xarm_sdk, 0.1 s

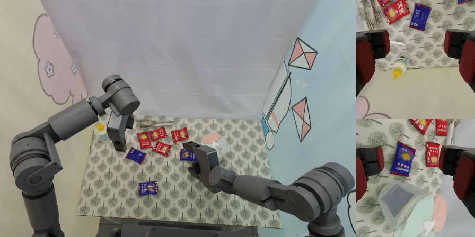R 455 -26 127, 50 34 -80, 77 25 59, 106. L 485 280 267, 7 12 -99, -99 13 -6, 106. Camera 37 11 1261, 49 3 -87, 6 -100 0
right.set_servo_cartesian([454.6, -26.4, 126.6, 143.8, -7.9, 113.8])
right.set_gripper_position(850)
left.set_servo_cartesian([485.3, 280.3, 266.5, -176.7, 7.4, -97.2])
left.set_gripper_position(850)

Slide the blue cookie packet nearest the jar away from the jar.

right.set_servo_cartesian([461.9, -20.3, 115.7, 143.9, -8.3, 110.1])
right.set_gripper_position(846)
left.set_servo_cartesian([485.3, 280.2, 266.5, -176.6, 7.4, -97.1])
